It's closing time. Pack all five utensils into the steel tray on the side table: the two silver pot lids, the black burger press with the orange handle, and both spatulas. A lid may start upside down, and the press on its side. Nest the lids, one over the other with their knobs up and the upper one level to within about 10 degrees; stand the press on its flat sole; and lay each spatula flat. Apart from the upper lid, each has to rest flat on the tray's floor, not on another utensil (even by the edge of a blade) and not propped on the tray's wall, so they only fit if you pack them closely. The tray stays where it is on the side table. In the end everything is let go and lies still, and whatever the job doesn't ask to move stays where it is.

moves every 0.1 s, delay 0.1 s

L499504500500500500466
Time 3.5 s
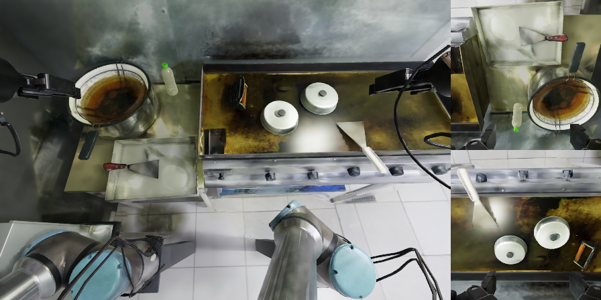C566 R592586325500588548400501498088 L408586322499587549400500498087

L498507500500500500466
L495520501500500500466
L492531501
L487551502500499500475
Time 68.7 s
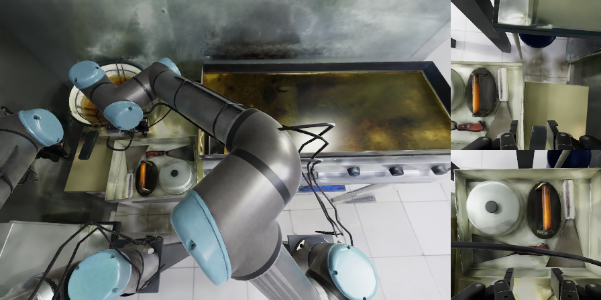C566 R414668341500600501400500493049 L362653310500600500401500488038

R500503500
R500503500
R500502500
hold
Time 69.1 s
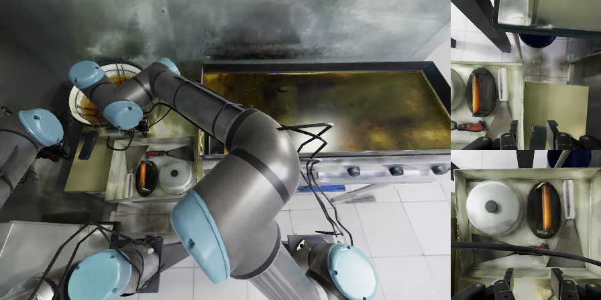C566 R414669341500600500400500493049 L362653310500600500401500488038

hold
hold
hold
hold
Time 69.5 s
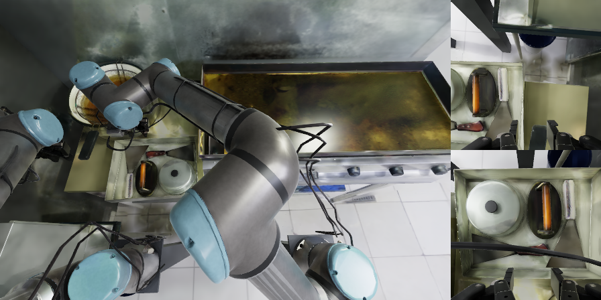C566 R414669341500600500400500493049 L362653310500600500401500488038

hold
hold
hold
hold
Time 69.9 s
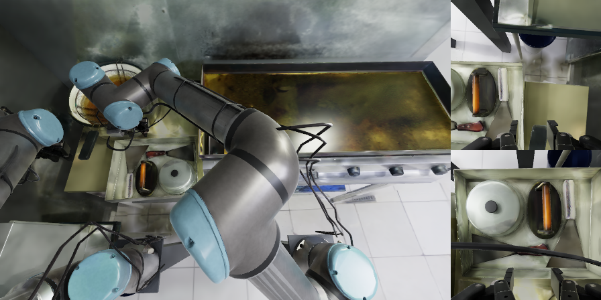C566 R414669341500600500400500493049 L362653310500600500401500488038

hold
hold
hold
hold
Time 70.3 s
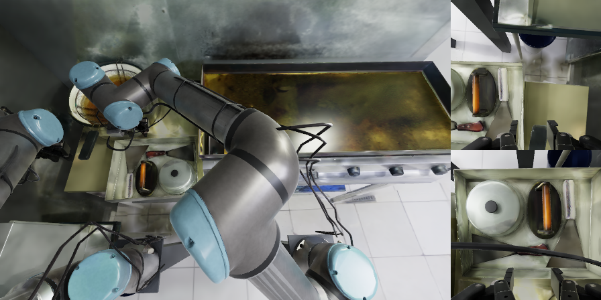C566 R414669341500600500400500493049 L362653310500600500401500488038

done
